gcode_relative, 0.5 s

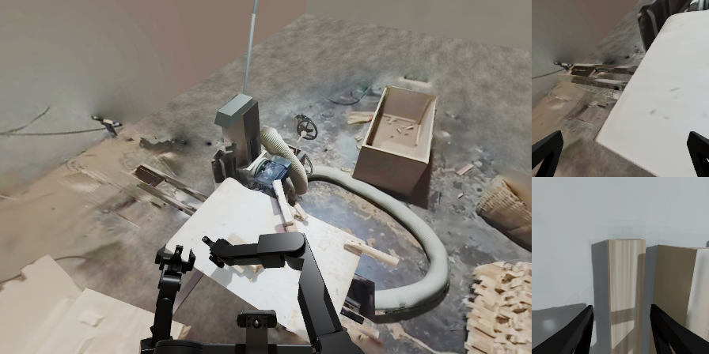R 437 176 22, 23 4 -97, 79 -59 16, 47. L 420 352 134, 94 14 -31, 1 -92 -39, 99. Camera -57 -37 1117, 66 2 -75, 1 -100 -2

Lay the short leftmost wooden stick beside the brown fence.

T1 G91 G1 X0.9 Y-0.4 Z-0.8 A0.1 B-0.1 C0.0 S46.7
T2 G91 G1 X0.0 Y0.0 Z0.0 A0.0 B0.0 C0.0 S99.0
